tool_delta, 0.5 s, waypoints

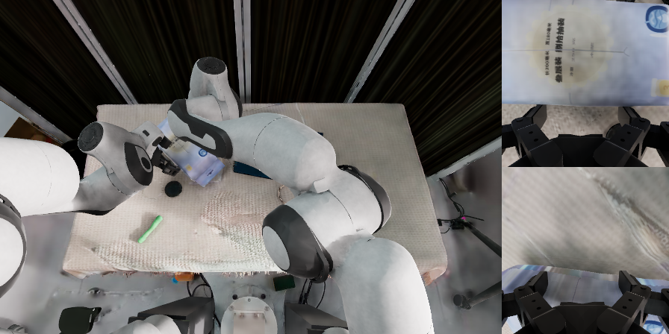R -182 819 454, -28 96 -5, 72 17 -67, 85. L -270 827 359, 23 95 23, 73 -1 -68, 85. Camera 879, 1 93 38, 100 -1 0

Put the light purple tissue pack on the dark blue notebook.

R513550460506501530500 L581534490491502529501
